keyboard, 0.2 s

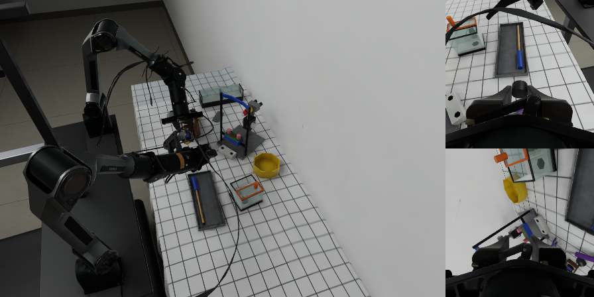R -39 687 631, 64 47 61, -62 78 4, 33. L -124 737 764, 20 64 -74, -98 8 -19, 21. Camera 836, 0 72 69, 100 0 0

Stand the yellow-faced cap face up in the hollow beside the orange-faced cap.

R> a19 f15 w31 k3 q7 l5 L> d18 w5 k6 q9 j5 x21
